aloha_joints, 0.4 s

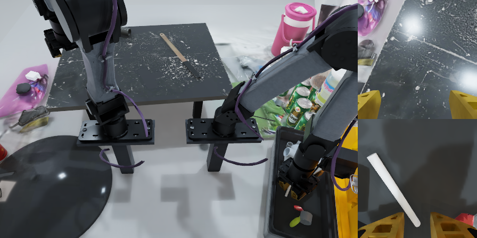R joints -117 121 31 6 6 -60, -128 -358 78, -15 -5 -99, -84 -53 15, 20. L joints 34 73 44 -30 3 4, 261 315 310, 45 24 -86, 48 -88 0, 60. Camera -417 1 770, 64 -4 -77, -4 -100 2
[0.586, 1.276, 0.763, -0.519, 0.048, 0.075, 0.65, -2.043, 2.103, 0.546, 0.102, 0.109, -1.041, 0.22]

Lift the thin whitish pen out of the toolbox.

[0.586, 1.276, 0.763, -0.519, 0.048, 0.075, 0.65, -2.042, 2.137, 0.540, 0.139, 0.107, -1.033, 0.08]
